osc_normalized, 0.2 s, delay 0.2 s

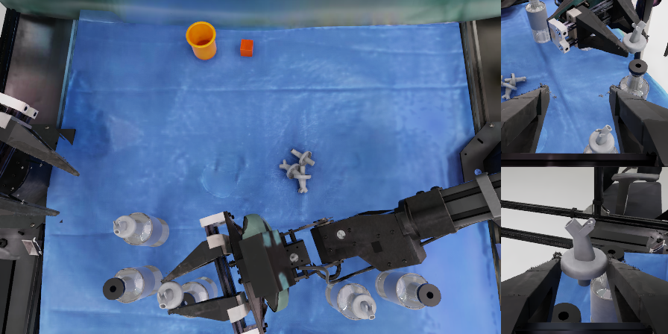R -192 117 216, -32 95 -6, 95 31 -3, 30. L -75 236 298, -32 -89 -33, -93 36 -6, 42. Camera -142 5 680, 24 4 -97, 1 -100 -4

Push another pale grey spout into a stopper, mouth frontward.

[-0.007, -0.013, -0.031, 0.000, 0.000, 0.000, 1.00, 0.000, 0.000, 0.000, 0.000, 0.000, 0.000, -0.24]
